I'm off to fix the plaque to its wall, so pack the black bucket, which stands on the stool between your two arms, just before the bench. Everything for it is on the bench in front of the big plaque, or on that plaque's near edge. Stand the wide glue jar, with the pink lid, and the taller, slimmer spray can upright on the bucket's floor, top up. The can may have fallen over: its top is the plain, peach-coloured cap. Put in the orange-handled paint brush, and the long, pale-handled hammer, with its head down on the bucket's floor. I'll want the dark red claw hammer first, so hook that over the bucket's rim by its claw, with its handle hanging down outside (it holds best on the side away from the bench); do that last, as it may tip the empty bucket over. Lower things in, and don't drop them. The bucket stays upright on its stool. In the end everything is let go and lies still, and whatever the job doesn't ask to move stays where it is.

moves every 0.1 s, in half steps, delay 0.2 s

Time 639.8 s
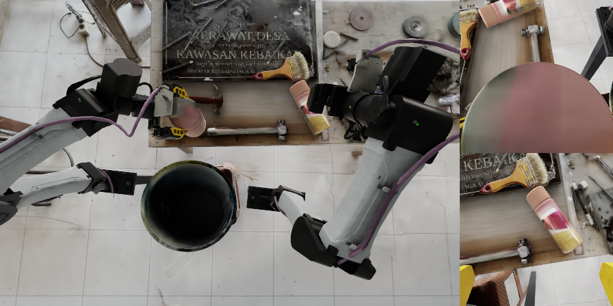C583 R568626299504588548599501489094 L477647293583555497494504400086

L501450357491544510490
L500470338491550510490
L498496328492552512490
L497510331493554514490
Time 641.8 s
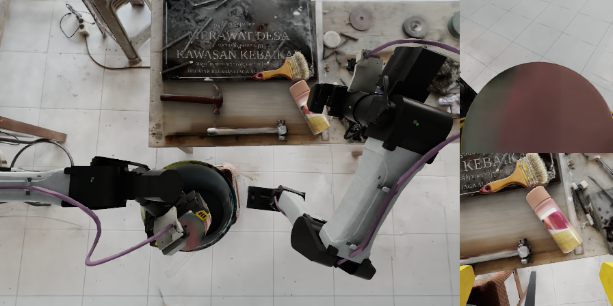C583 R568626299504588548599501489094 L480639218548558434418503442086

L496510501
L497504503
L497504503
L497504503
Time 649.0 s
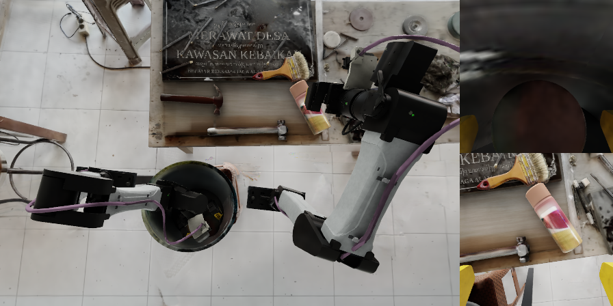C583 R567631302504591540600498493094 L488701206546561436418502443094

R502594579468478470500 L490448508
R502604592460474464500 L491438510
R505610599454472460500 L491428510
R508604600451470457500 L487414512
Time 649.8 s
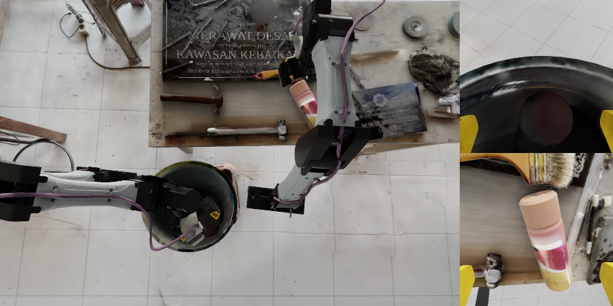C583 R564668333527596502593473527094 L486677212551560438420505440094

R520550492460482475500 L427448609490448534500
R518526480472488483500 L418460617491440538500
R514506481480492489500 L413472621490434540500
R509496484486494491500 L408476619490430540500
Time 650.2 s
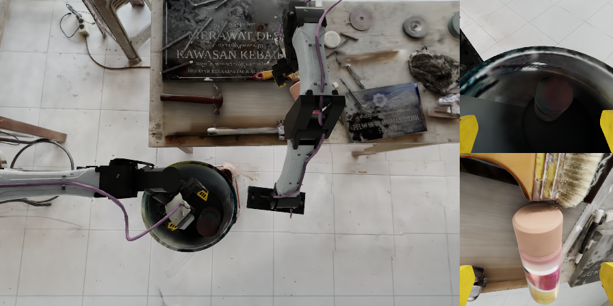C583 R565678336538592488587469539094 L477664231561562451438498421094

R507496484486496493500 L407472617489426537500
R504500483487496494500 L405468611489424532500
R502504484487496494500 L401468609489424532500
R500506485488496496500 L400468600489424530500
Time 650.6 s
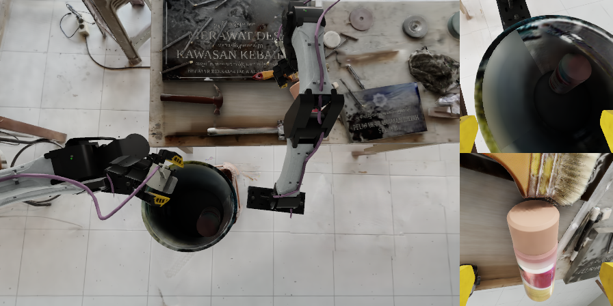C583 R566677336540591488586468540094 L463658252568569475475489404094

R500504489492498497500 L401466596488424529500
R500500496 L398464588488426529500
L397460587489426526500
L396456585488426524500
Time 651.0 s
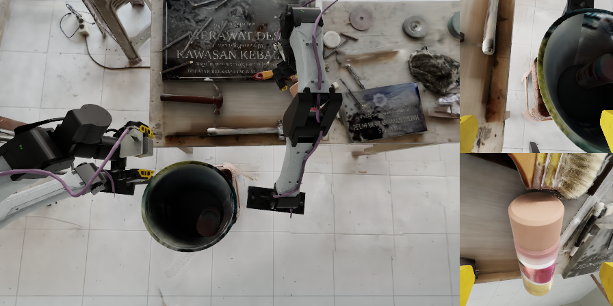C583 R566678334542589483585469543094 L448651271565576502519486403094

L396456585488426524500
L395454587487426522500
L394456590487426522500
L390458591487428520500
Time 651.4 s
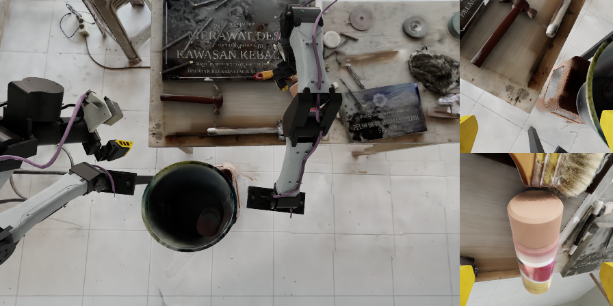C583 R566678334542589484584468543094 L430640289550582530563489423094

L390458591489430520500
L388462590488432518500
L388464586491434516500
L398472573492442512500
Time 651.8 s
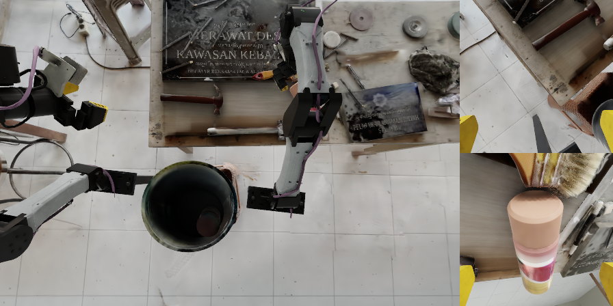C583 R566678334542589484584468543094 L414633304531586541586493450094

L409478564491448510500
L428486551492456507500
L440488543494462507500
L462494524495474504500
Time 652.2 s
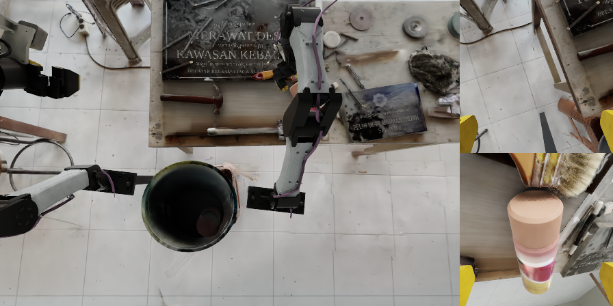C583 R566678334542589484584468543094 L399628315513588546597498476094

L480498514496484501500
L492500507496490501500
L494502507496494500500
L496502506496494500500
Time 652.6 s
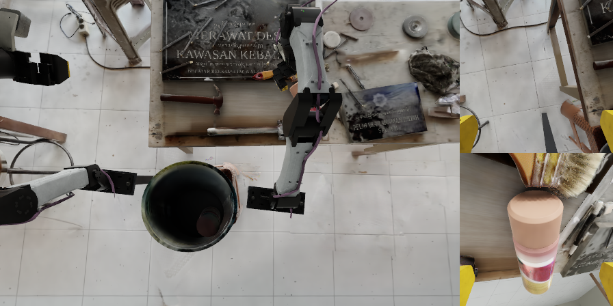C583 R566678334542589484584468543094 L395628318508589546599499485094

L497502508
L497502508
L500502504
hold
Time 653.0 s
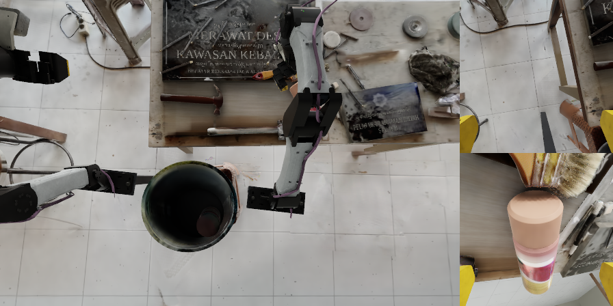C583 R566678334542589484584468543094 L394628318507589545599498487094

hold
hold
hold
R514528497500500506500
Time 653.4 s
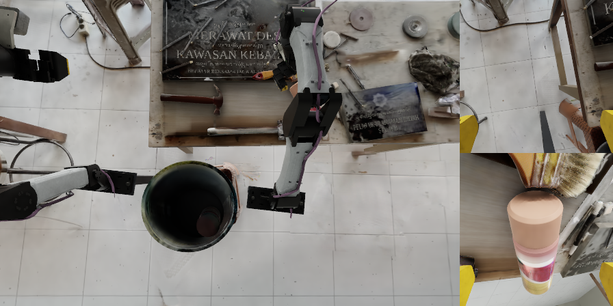C583 R566678334542589484584468543094 L394628318507589544599498488094

R526554494500500511500
R523550493500500511500
R527546498504502509500
R526546505509500507500
R520554501507498506500
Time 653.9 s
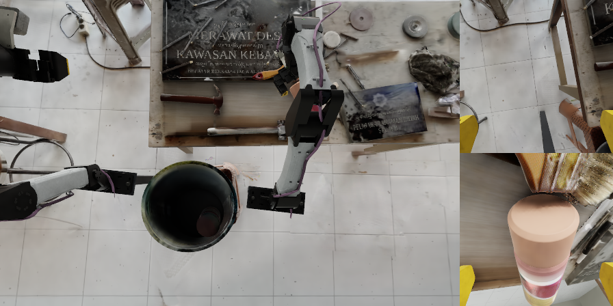C583 R570687333539590481586472543094 L394628318507589544599498488094

R519550499507498506500
R518534508510500504500
R516530507510500504500
R510516504508500503500
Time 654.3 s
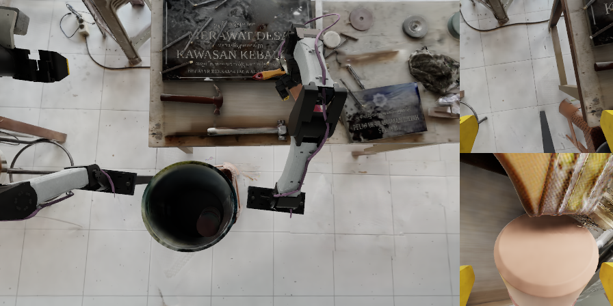C583 R573697332538590481586473544094 L394628318507589544599498488094

R505506502506500504500
hold
R499494498
R500494494
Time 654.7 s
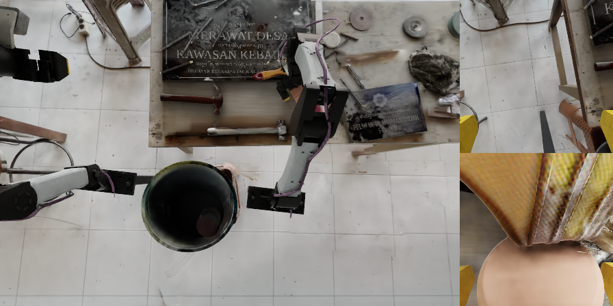C583 R574699333538591484586471543094 L394628318507589544599498488094

R500494494
R501492493499500503460
R501490497501500502460
R499488498503500501460
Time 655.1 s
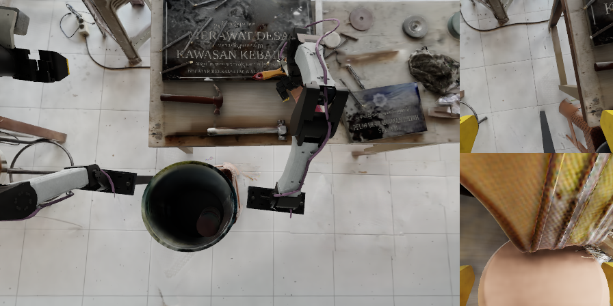C583 R574700332537591483586473543076 L394628318507589544599498488094

R497490499503500501460
R497490499503500501460
R501490502502500499460
R501476502
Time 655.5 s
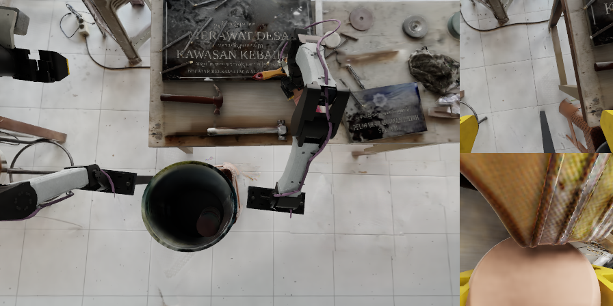C583 R574700332536592483586474544059 L394628318507589544599498488094

R501464502
R503444501
R504426500
R506404498
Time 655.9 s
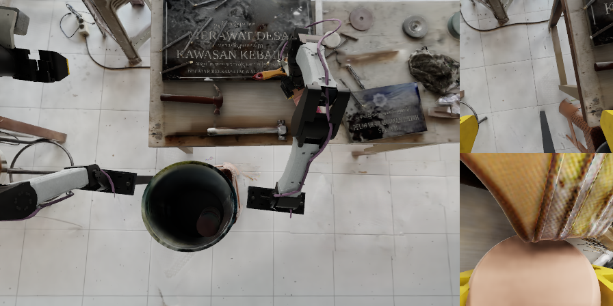C583 R573697333535593485587475543059 L394628318507589544599498488094

R508390493498500494490
R507414486495500493490
R507446480491500495490
R507476475489500494490
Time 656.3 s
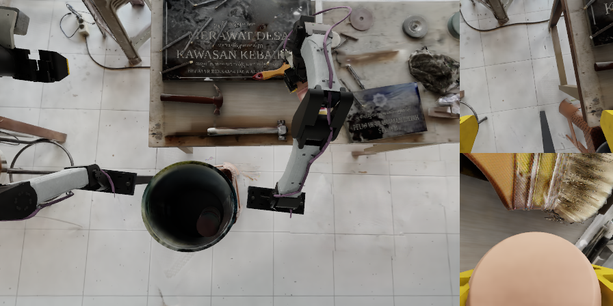C583 R573686336535593489587473542059 L394628318507589544599498488094

R507488480489500494490
R508490488493500494490
R509490490493500494490
R508490493495500493490
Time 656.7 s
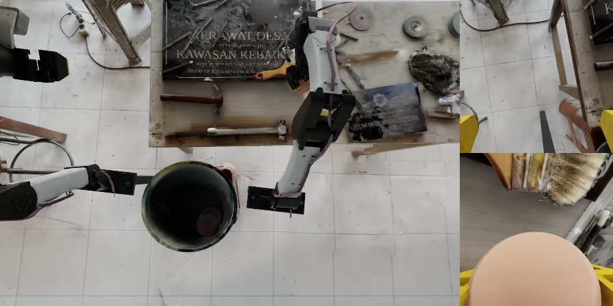C583 R573684333534593486587474543059 L394628318507589544599498488094

R507492497497500493490
R507498497498500494490
R506500500
R504502500
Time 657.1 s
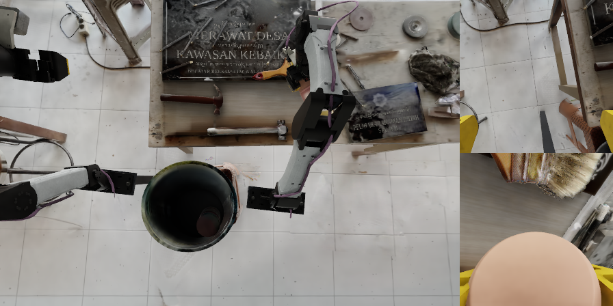C583 R574682333535592485587474543059 L394628318507589544599498488094

R503502501
R503504501
R501504502
R500504500
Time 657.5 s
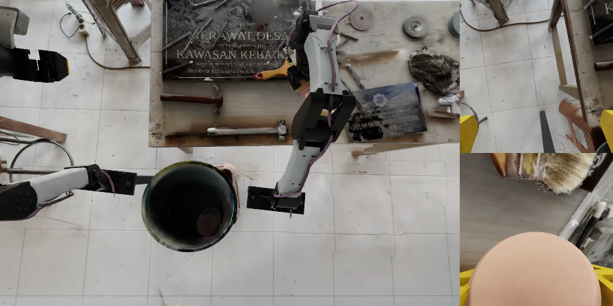C583 R574682333537592485586473543059 L394628318507589544599498488094

R500504500
R500504500
R500504500
R500504500
R500504500
R500504500
R500504500
R500504500
R500504500
R500504500
R500504500
R500504500
R499504498
R481492486499492507490
R462482474497484514490
R433460458499474524490
R410426452506466532490
